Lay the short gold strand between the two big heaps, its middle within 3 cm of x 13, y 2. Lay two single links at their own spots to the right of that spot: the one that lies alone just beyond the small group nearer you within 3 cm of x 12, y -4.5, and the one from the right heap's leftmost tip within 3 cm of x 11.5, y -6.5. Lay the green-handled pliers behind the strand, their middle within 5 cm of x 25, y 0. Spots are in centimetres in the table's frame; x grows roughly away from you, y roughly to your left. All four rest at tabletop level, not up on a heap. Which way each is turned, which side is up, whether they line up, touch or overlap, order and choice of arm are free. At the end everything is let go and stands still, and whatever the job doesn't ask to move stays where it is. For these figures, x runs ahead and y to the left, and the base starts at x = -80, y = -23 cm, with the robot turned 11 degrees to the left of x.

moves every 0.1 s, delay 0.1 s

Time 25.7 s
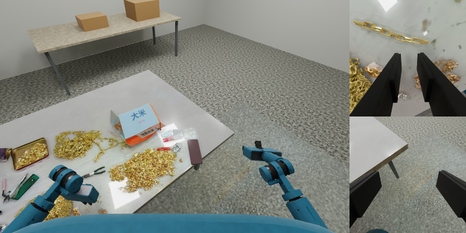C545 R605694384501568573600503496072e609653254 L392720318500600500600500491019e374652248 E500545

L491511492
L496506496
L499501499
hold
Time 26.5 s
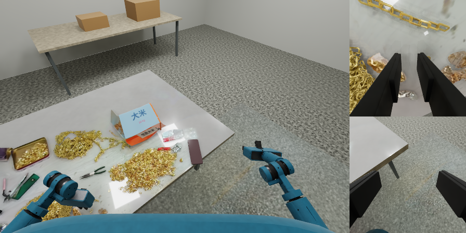C545 R605694384501568573600503496072e609653254 L390723316500600500600500492032e372652244 E500545

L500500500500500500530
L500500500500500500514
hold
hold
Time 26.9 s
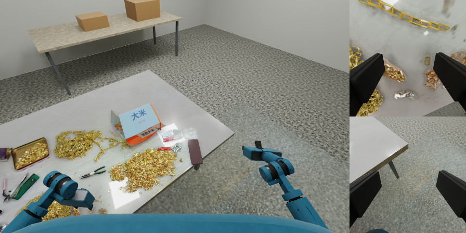C545 R605694384501568573600503496072e609653254 L390723316500600500600500492062e372652244 E500545

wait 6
L504499499500500500487
L507498498501500500487
L508498498501500500481
L508499498500500500485
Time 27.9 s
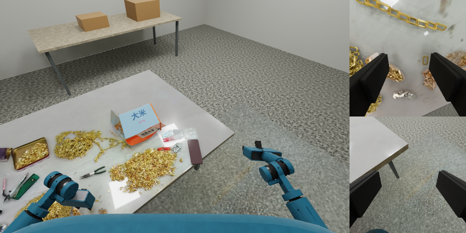C545 R605694384501568573600503496072e609653254 L392723316500600500600500492042e373652243 E500545

L507499498500500499480
L507499498500500499485
L509501498500500500491
L511503497500500500495
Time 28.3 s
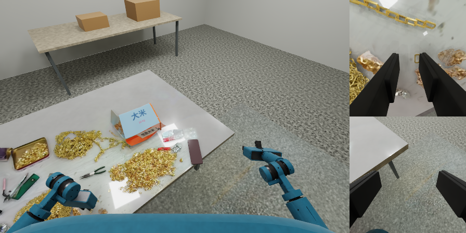C545 R605694384501568573600503496072e609653254 L394722315500600501600500492023e375653243 E500545

L507502498
hold
hold
hold
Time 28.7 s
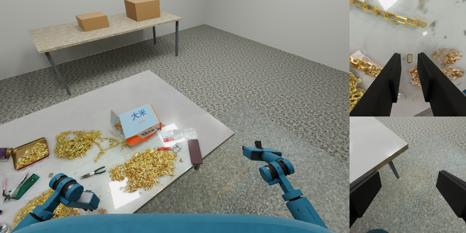C545 R605694384501568573600503496072e609653254 L397723314501600501600500492020e376653242 E500545

L500505500500499500500
L501511499500497500500
L501510499
L501508499
L500504500
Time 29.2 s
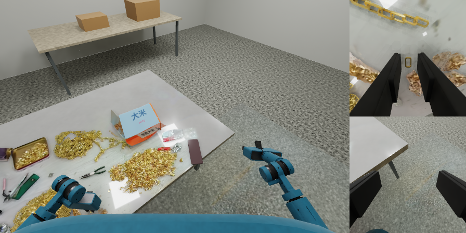C545 R605694384501568573600503496072e609653254 L397727314501600501600499494020e377654242 E500545

hold
hold
hold
L499501500
L499503500
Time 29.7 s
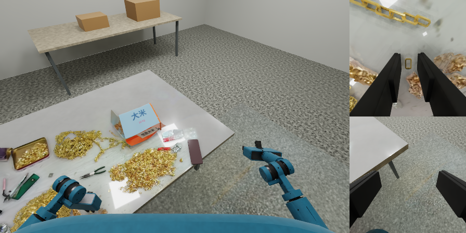C545 R605694384501568573600503496072e609653254 L397728314501600501600499494020e378654242 E500545

L499502500
L500502500
L500501500500500500487
L500500500500500500487
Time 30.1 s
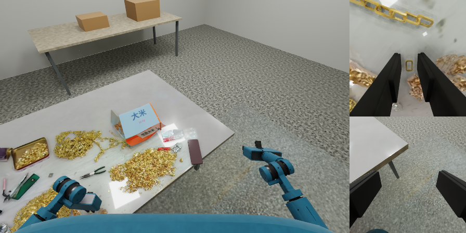C545 R605694384501568573600503496072e609653254 L397728314501600501600500494015e378654242 E500545

hold
hold
hold
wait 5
L500492500500499500495
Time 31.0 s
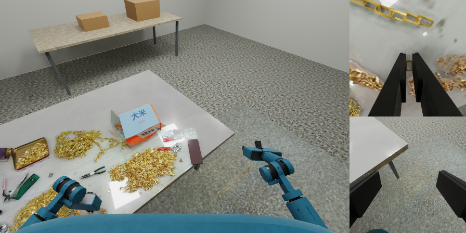C545 R605694384501568573600503496072e609653254 L397728314501600501600500494007e378654242 E500545

L500484500500499500495
L504481512500485500495
L507480523500471500506
L511488531500466500500
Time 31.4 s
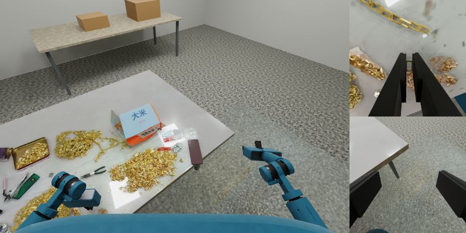C545 R605694384501568573600503496072e609653254 L398722317500600500599500511007e382654245 E500545

L513496533500464500500
L512500534501465500500
L512502533501465500500
L509509523500474499500
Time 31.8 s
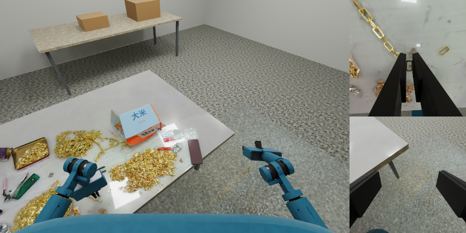C545 R605694384501568573600503496072e609653254 L402721331499600500578501562007e399655256 E500545

L507517515500484499500
L503516506500492500500
L501512501e490500502
L500506500500500500514e486500501
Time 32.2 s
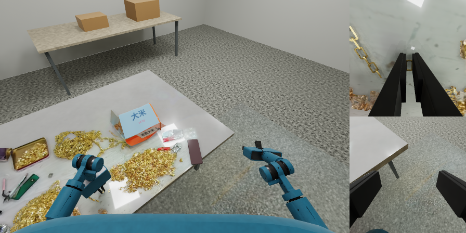C545 R605694384501568573600503495072e609653254 L404727337500600501563500578007e405653262 E500545

L499501500499500500512
hold
hold
hold
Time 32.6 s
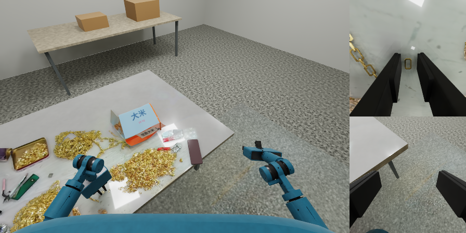C545 R605694384501568573600503496072e609653254 L404728337500600500563500578019e402653262 E500545

hold
L500490500
L500480500
L491467497501500500509
L482459493501500500509
L469466488501500500517
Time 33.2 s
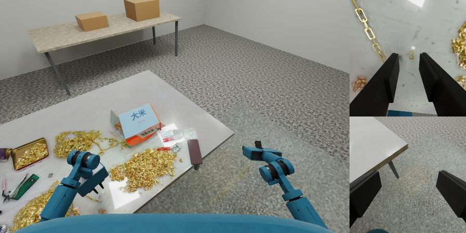C545 R605694384501568573600503496072e609653254 L401717335500600500563500578026e401653261 E500545

L459476484500500500514e471501489
L454481482500500501518e469500488
L454484481500500501513
L453483480500500500517
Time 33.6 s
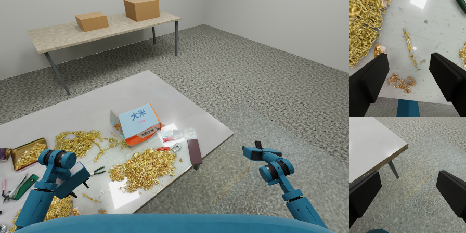C545 R605694384501568573600503496072e609653254 L382706327500600500563500577055e389653257 E500545

L452483480500500500513
L456485483501499501508
L463487485
L473491488e491498496
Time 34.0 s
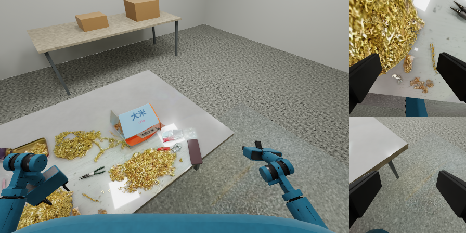C545 R605694384501568573600503496072e609653254 L364699319500600501563500578071e379652252 E500545

L480493492e497499500
L491496497
L498499500
hold
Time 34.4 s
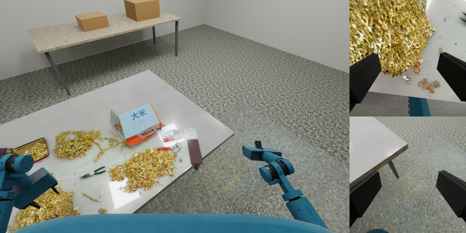C545 R605694384501568573600503496072e609653254 L359698317499600500563500578071e377652251 E500545

hold
hold
hold
hold
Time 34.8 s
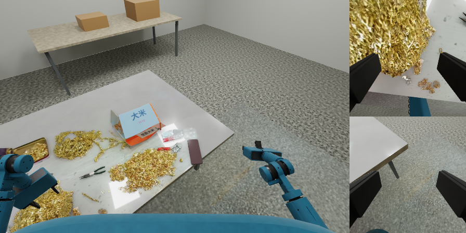C545 R605694384501568573600503496072e609653254 L359698317499600500563500578071e377652251 E500545

hold
hold
hold
hold
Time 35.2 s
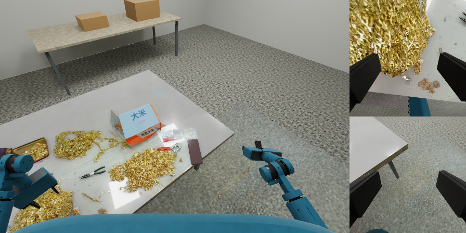C545 R605694384501568573600503496072e609653254 L359698317499600500563500578071e377652251 E500545

hold
hold
hold
hold
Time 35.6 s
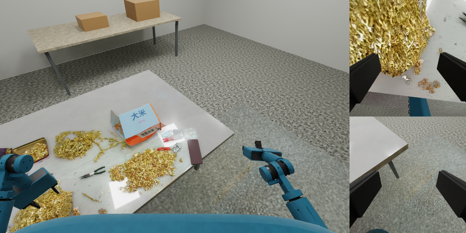C545 R605694384501568573600503496072e609653254 L359698317499600500563500578071e377652251 E500545

done
